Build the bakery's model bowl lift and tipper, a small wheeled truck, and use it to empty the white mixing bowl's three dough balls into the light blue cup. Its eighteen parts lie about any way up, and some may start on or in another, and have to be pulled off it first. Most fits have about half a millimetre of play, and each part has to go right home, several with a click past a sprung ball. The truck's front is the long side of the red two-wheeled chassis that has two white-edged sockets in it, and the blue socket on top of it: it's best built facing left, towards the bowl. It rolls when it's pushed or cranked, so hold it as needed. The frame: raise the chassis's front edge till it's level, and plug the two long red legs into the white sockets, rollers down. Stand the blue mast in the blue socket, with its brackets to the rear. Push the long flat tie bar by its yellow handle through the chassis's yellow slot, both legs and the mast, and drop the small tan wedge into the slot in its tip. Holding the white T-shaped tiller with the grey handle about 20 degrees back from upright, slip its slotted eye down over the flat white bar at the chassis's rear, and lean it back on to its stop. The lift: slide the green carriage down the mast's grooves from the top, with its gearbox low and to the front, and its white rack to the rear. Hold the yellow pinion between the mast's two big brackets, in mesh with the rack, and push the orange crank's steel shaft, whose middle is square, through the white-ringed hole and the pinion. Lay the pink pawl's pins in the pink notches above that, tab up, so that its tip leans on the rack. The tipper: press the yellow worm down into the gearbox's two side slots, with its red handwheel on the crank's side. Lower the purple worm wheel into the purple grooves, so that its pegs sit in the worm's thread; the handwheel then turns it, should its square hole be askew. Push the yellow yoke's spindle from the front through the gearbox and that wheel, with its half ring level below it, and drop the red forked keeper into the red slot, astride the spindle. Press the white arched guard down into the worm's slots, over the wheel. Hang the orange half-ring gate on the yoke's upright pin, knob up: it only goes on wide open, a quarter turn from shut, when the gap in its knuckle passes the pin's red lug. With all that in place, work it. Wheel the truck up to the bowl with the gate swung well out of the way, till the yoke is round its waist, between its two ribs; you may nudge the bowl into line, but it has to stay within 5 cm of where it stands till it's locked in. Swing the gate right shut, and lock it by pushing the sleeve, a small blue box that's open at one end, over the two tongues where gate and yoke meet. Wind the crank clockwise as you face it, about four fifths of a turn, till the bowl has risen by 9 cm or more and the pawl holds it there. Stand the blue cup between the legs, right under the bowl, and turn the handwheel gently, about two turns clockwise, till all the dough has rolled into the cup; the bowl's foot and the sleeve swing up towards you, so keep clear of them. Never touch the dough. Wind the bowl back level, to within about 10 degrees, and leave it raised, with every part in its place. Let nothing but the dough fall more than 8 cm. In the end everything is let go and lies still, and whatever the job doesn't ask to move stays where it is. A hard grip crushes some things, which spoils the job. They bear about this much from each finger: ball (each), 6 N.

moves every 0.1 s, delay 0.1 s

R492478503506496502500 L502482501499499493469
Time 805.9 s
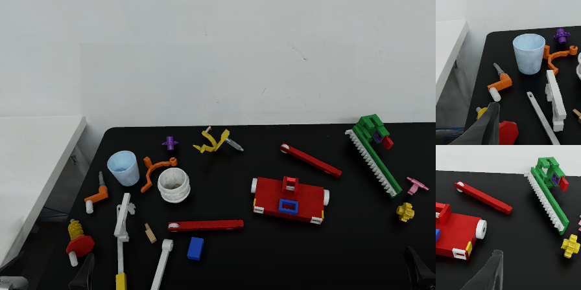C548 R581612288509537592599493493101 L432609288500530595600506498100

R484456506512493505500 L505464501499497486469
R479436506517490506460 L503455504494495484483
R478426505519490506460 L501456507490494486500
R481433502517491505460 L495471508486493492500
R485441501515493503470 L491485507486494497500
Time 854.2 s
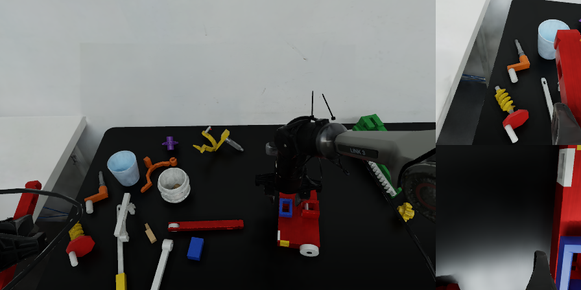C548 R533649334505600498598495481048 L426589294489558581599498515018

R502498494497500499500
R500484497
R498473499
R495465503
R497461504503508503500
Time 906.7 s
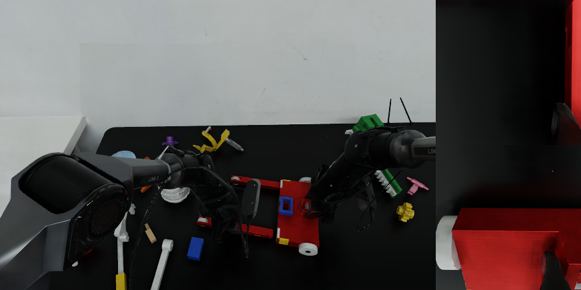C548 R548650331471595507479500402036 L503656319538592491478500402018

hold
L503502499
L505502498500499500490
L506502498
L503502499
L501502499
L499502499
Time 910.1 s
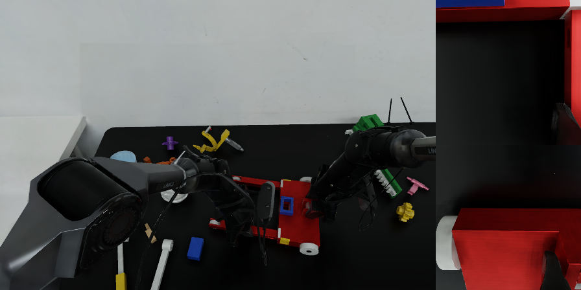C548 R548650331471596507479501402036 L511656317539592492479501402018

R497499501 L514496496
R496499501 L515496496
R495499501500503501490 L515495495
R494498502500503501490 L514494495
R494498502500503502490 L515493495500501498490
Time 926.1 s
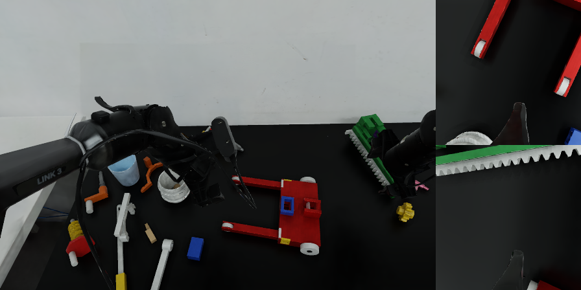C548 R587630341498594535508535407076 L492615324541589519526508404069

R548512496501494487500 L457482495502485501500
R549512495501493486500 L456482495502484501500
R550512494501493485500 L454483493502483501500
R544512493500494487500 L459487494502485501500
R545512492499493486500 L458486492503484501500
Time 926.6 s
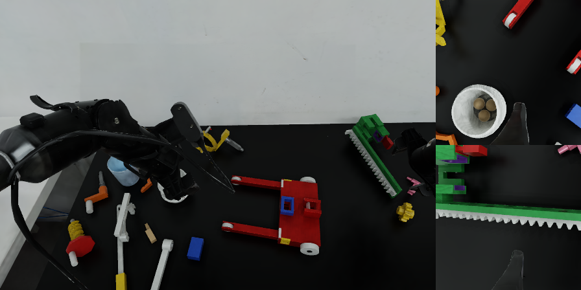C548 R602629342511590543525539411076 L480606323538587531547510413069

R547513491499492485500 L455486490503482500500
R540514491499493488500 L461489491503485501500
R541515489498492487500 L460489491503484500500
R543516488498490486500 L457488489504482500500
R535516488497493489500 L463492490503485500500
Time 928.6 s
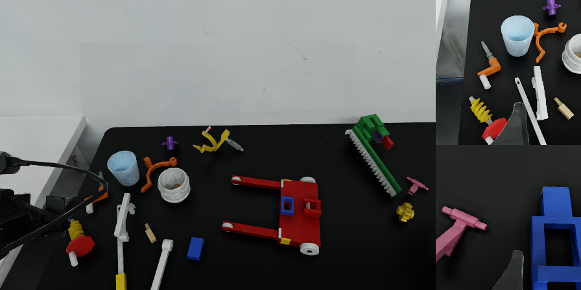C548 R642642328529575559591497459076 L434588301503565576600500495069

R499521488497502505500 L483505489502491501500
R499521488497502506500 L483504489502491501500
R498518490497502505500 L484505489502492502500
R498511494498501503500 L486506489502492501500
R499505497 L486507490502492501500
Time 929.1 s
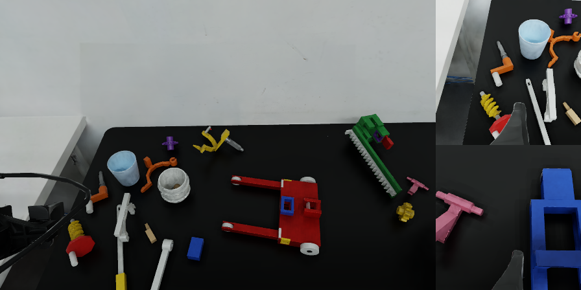C548 R642647325527578557591500458076 L430587297497561579600497506069

L486506490502492502500
L486506490502493502500
L487505492501494503500
L490505495500497503500
L492505496499498503500
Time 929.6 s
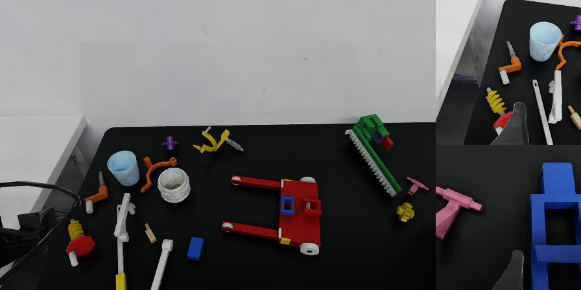C548 R642647324526578556591500458076 L428588295492558581599495514069

L493505497499498504500
L494505497499499504500
L493505497499498503500
L494504497499499503500
L496502498
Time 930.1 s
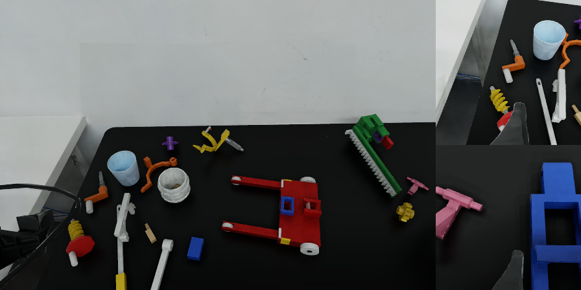C548 R642647324526578556591500458076 L426589295490559580599496515069

hold
hold
hold
hold
R503508507
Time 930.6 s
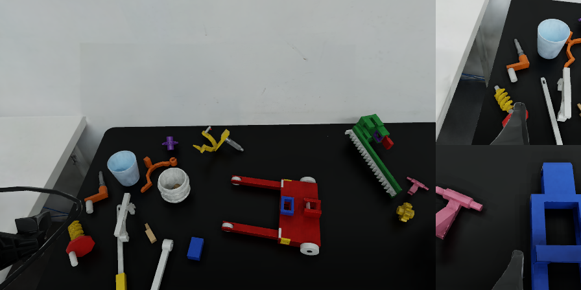C548 R642647324526578556591500458076 L426589294489559580599498515069

R505514512
R507515516
R507509517
R507506516502500498500
R506504514502500498500
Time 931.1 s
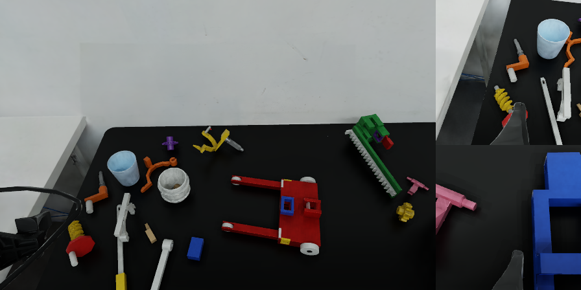C548 R643654327525580555590501457076 L426589294489559580599498515069

R506504513
R505503512
R505502512
R504500510
R504500510
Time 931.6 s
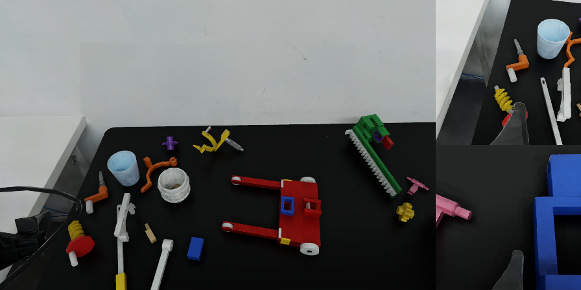C548 R644657330526579555590501457076 L426589294489559580599498515069

R504500511
R504499510
R503497508
R502496506
R502496506
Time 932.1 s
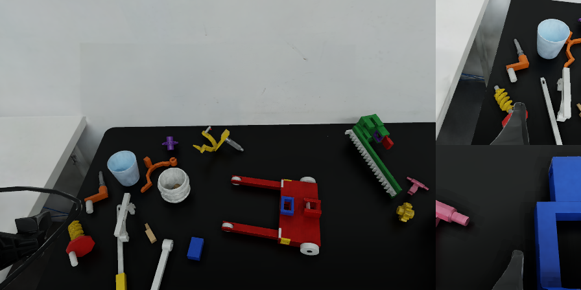C548 R645658331526579555590501457076 L426589294489559580599498515069

R502496506
R502496506
R501496505
R501497503
R501499501
hold
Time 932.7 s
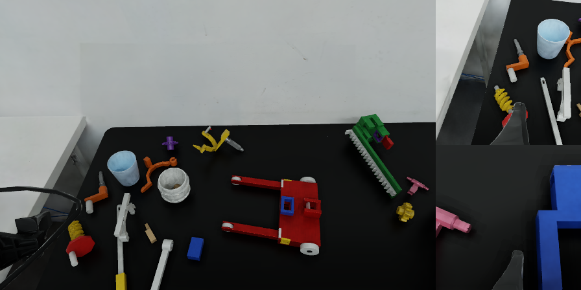C548 R645658332526579556590500457076 L426589294489559580599498515069

hold
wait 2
R500500500500500500460
R500500500500500500460
R500500500500500500460
R500500500500500500460
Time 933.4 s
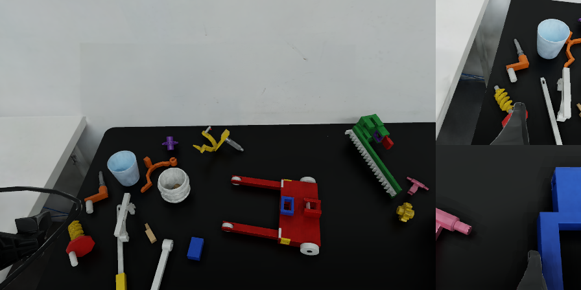C548 R645657332526578556590500457056 L426589294489559580599498515069

R500500500500500500460
R500500500500500500460
R500491500
R499482500
R499475499
R500470499
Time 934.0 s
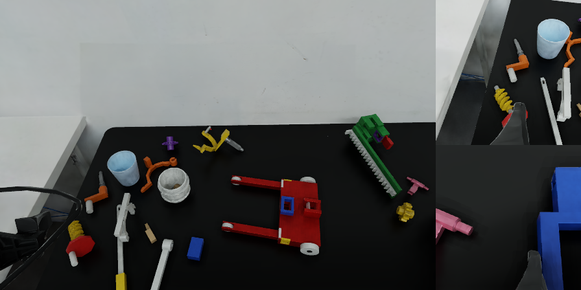C548 R645656332526578556590501457056 L426589294489559580599498515069

R500478499
R500487499
R501493499
R501494499
R502494499
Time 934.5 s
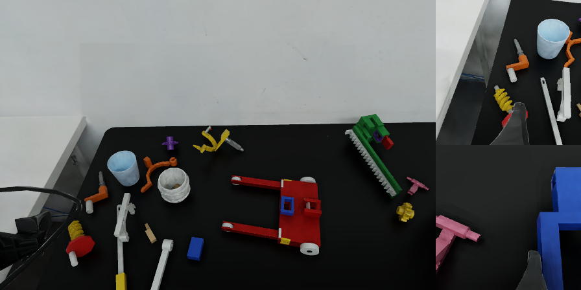C548 R645651332526579556590501457056 L426589294489559580599498515069

R502493499
R501495500
R500497500
hold
hold
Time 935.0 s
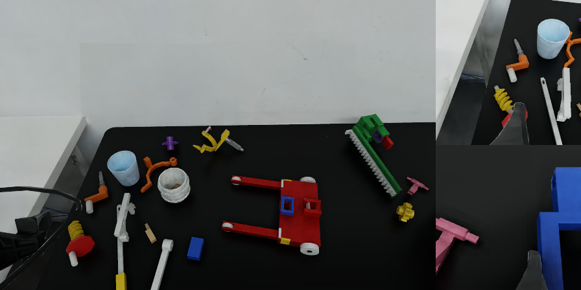C548 R645649332527578556590500457056 L426589294489559580599498515069

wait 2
R498498501500508503490
R495497503499515507490
R491494504500520510490
R489491504501522511490
R487488505502522512490
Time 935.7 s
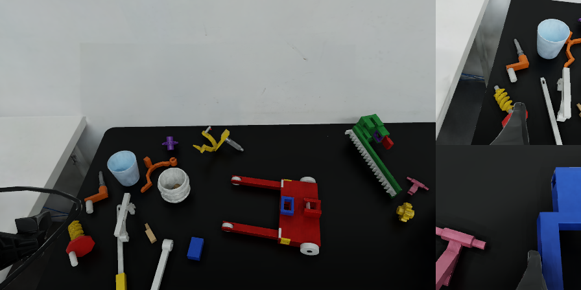C548 R643648333529581551583505445056 L426589294489559580599498515069

R484486506502522513490
R479484506502522515490
R476484506502521515490
R471483506503520517490
R467484506503519518490
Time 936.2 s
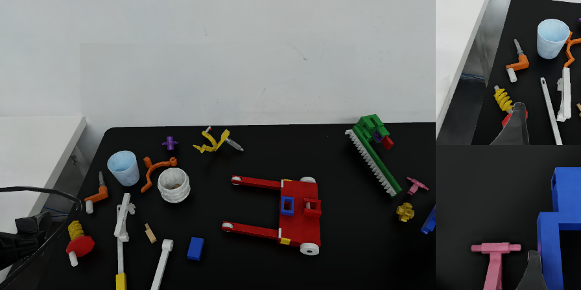C548 R635642335528585544562519423056 L426589294489559580599498515069

R463484507503517519490
R460483507502515519490
R472488505502511514490
R470489504501509514490
R466488505501509515490
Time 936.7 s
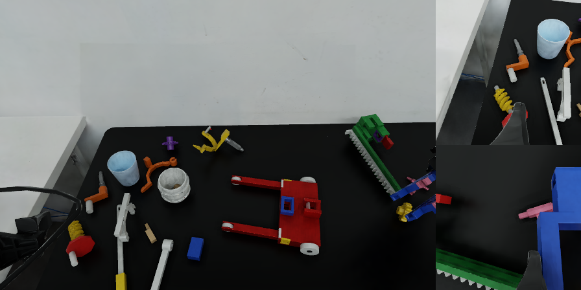C548 R621635338517589541539532414056 L426589294489559580599498515069

R470489504501508514490
R466488505502508515490
R463487505501508516490
R465488504501507515490
R462487504500506516490
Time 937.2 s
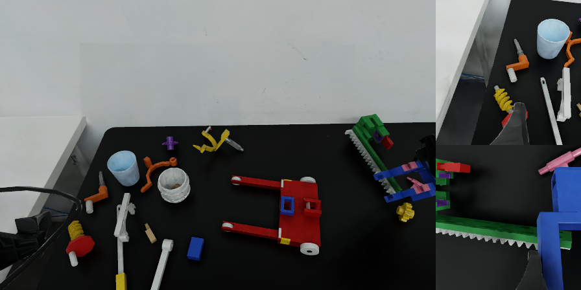C548 R608631339504591541524539411056 L426589294489559580599498515069

R460486503500506517490
R462487503500505517490
R460486502499505517490
R458486502499504518490
R459486501499504517490
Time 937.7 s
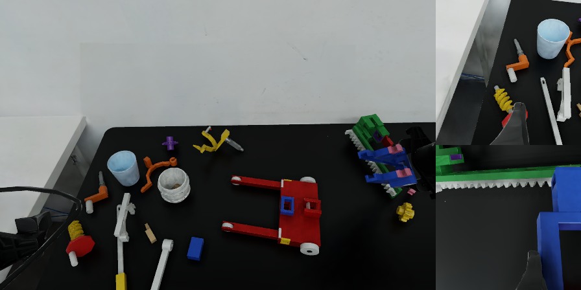C548 R593626340488591541509542410056 L426589294489559580599498515069

R457486500498503517490
R456486500497503518490
R458486500497502517490
R457486498497502518490
R456485497497502519490
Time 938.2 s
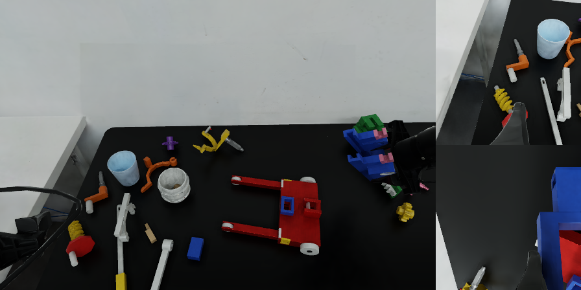C548 R577620339470587539498540408056 L426589294489559580599498515069

R459486497496501518490
R458487496495501518490
R455488495494500519490
R460489496495500517490
R459491496493500518490
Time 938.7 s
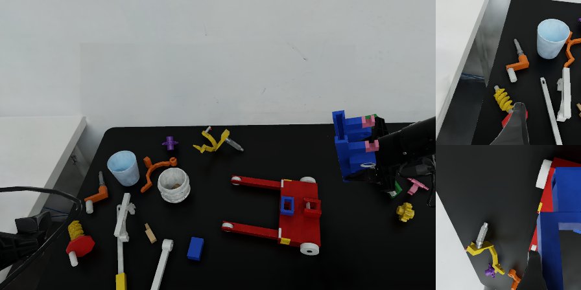C548 R561616338452580535489534407056 L426589294489559580599498515069

R456493495491500520490
R464496496492500517490
R462503494489500517490
R461508494487500518490
R469508495489500515490
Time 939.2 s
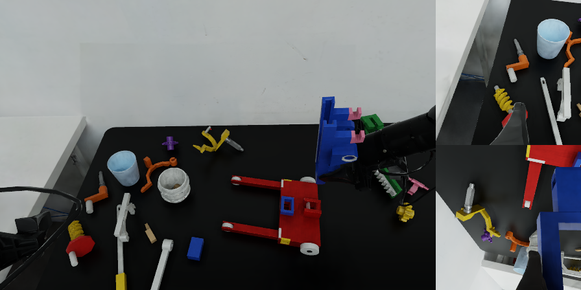C548 R547614336436571528483523404056 L426589294489559580599498515069

R474513495489501513490
R478517495489502511490
R479521494488502510490
R481520493489501509490
R486514494492500507490
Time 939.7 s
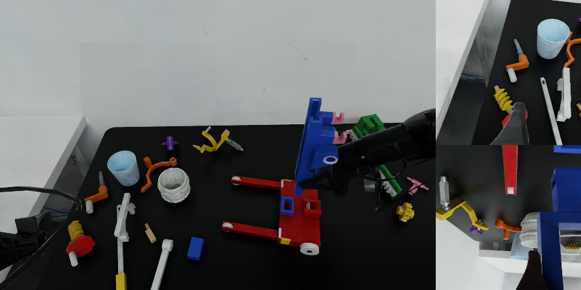C548 R538620335427565521478508403056 L426589294489559580599498515069

R491512496495500505490
R493512496496499504490
R494513496497499504490
R495510496497499503490
R496510496497500503490
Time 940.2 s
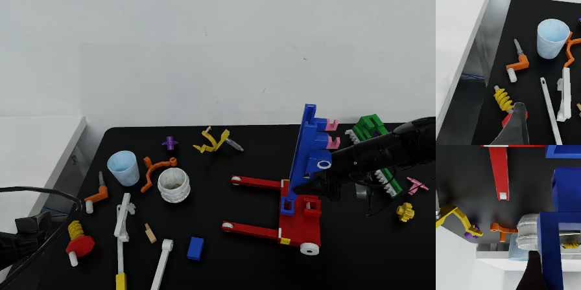C548 R536624335425564519478503402056 L426589294489559580599498515069

R497511497498500502490
R497513498498500502490
R497512498
R497509498498500502490
R497506498498500502490
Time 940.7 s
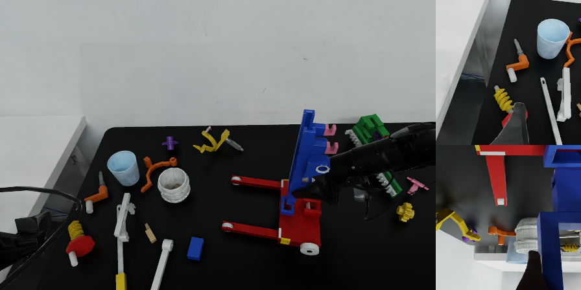C548 R536626334425563518479503402056 L426589294489559580599498515069

R497505498498500502490
R497505498498500502490
R497505498498500502490
R497504498498500502490
R498502498
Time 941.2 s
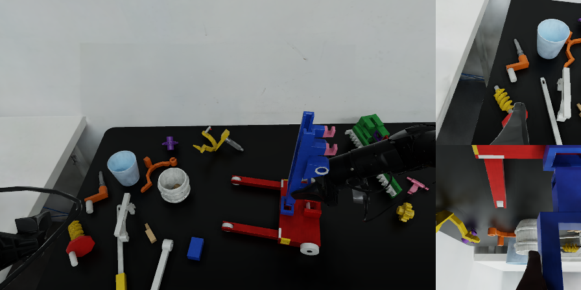C548 R536628334424563518478502402056 L426589294489559580599498515069

R498500499
R499499499
R499499499
hold
hold
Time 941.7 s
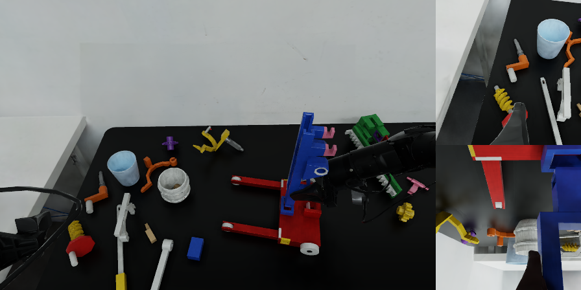C548 R536628334424562518478501402056 L426589294489559580599498515069

hold
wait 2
R501501500
R501503500
R501504500
R501505500
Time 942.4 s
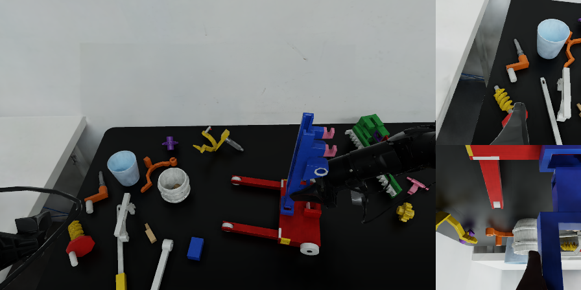C548 R535628334424562517479501402056 L426589294489559580599498515069

R501505500
R501506500
R502507500
R502507500
R502508500
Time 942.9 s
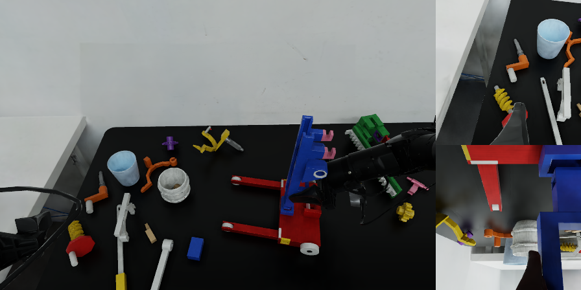C548 R535630334423562516480501402056 L426589294489559580599498515069

R503510500500502499490
R503509500
R504511500
R505514500499502497490
R505514499499501496490
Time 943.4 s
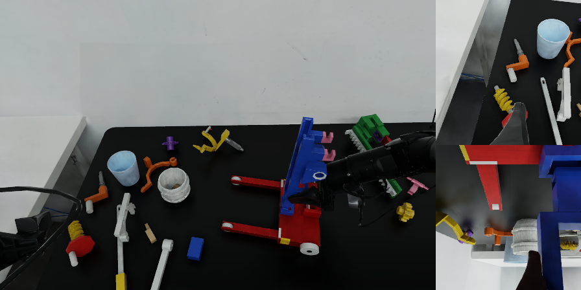C548 R535630334422560517479501402056 L426589294489559580599498515069

R506517499498501496490
R507520499498501496490
R507520499498501496490
R507523499498501495490
R507525498498501495490
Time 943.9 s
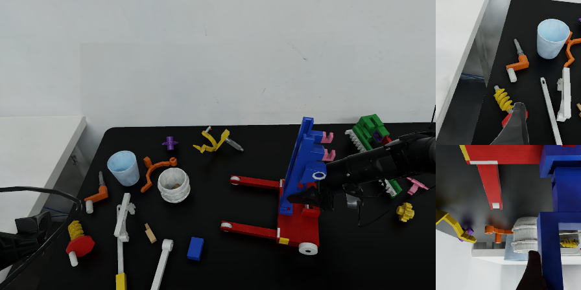C548 R534630334421559518479501402056 L426589294489559580599498515069

R508526498498501494490
R509528498498501494490
R510530498498501493490
R510531497498502493490
R500500500500500500490
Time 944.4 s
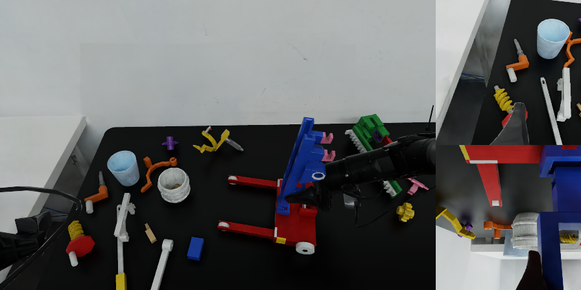C548 R533631334419556517479501402056 L426589294489559580599498515069

R500500500
R502503500
R502504500
R502500500500500499490
R502496500
R502496500
R502496500
R502497500
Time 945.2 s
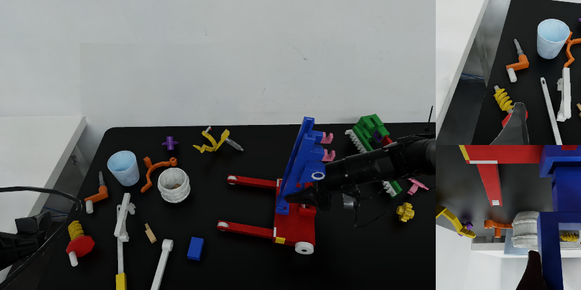C548 R533631334419556518479500402056 L426589294489559580599498515069

R501497500
R501497500
R501497500
R501497500
R501498501
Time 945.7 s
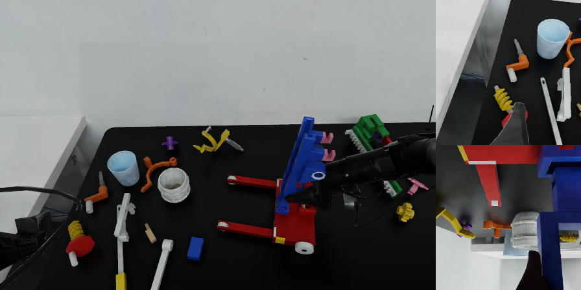C548 R533630334419557517479500402056 L426589294489559580599498515069

R501498502
R500498502
R500499501
hold
hold
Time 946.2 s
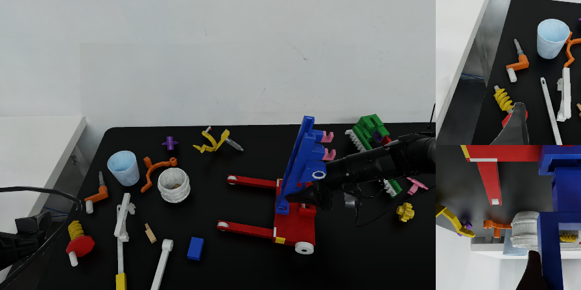C548 R533630334420557517480501402056 L426589294489559580599498515069

hold
R500500501500502496490
R500500502499503493490
R501500502499502493490
R501502501499501496490
R501502501
R501502501
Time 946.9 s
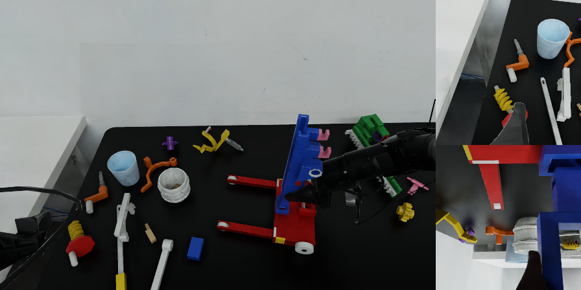C548 R533629334423561518478501402056 L426589294489559580599498515069

R501502501
R501502502
hold
hold
hold
hold
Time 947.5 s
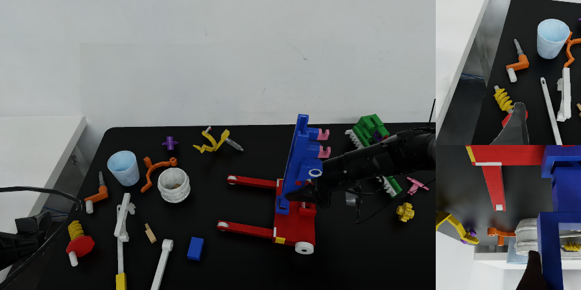C548 R533630335424562519477501403056 L426589294489559580599498515069

hold
R500502500
R500503500
R500504499
R500505499
R499506499
R499507499
R500508499499500500490
R500510498
R500509499
R501511499499501499490
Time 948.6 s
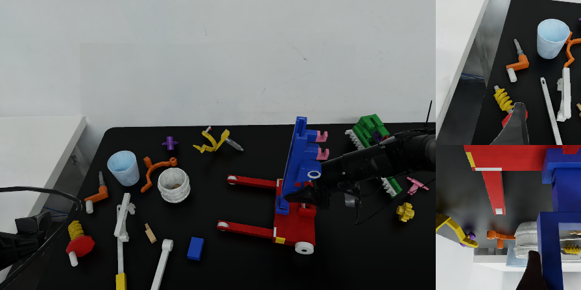C548 R533631335424562518478501402056 L426589294489559580599498515069

R502512499
R502510499
R503511498
R503512498499501499490
R502511498
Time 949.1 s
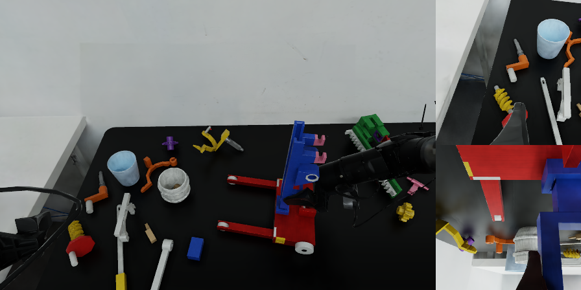C548 R533634335424563518478502402056 L426589294489559580599498515069

R502512498
R502513498
R502512498
R502512498
R502512498
